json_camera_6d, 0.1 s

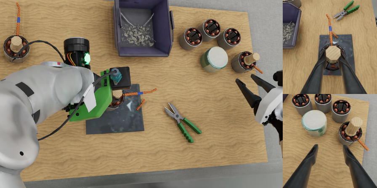R 236 -32 771, -45 -64 63, 89 -27 36, 40. L -46 -1 631, 55 10 83, 9 98 -18, 18. Camera 712, 32 -20 -93
{"right": {"position": [0.236, -0.032, 0.771], "rotation": [0.067, -0.721, -0.690, 0.892, -0.266, 0.365], "gripper": 0.040}, "left": {"position": [-0.046, -0.001, 0.631], "rotation": [0.828, -0.175, -0.533, 0.093, 0.980, -0.176], "gripper": 0.018}}

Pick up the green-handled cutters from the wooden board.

{"right": {"position": [0.226, -0.022, 0.769], "rotation": [0.056, -0.702, -0.710, 0.877, -0.306, 0.371], "gripper": 0.041}, "left": {"position": [-0.043, 0.009, 0.640], "rotation": [0.835, -0.140, -0.533, 0.032, 0.978, -0.207], "gripper": 0.005}}
